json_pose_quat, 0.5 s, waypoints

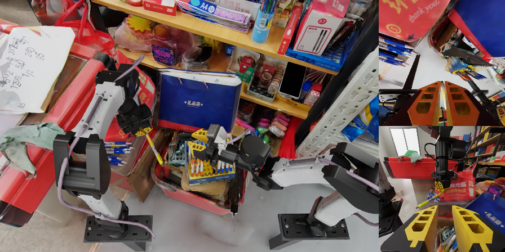R 216 71 199, 40 92 -3, 92 -40 4, 24. L 279 228 148, -6 -25 -97, 37 -91 21, 5. Camera -158 87 959, 49 0 -87, -1 -100 0
{"right": {"position": [0.216, 0.071, 0.199], "rotation": [0.370, -0.591, -0.405, -0.592], "gripper": 0.024}, "left": {"position": [0.279, 0.228, 0.148], "rotation": [0.118, 0.975, 0.181, -0.052], "gripper": 0.005}}

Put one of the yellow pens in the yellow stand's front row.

{"right": {"position": [0.218, 0.069, 0.200], "rotation": [0.372, -0.605, -0.376, -0.595]}, "left": {"position": [0.290, 0.214, 0.162], "rotation": [0.107, 0.843, 0.497, -0.174], "gripper": 0.001}}
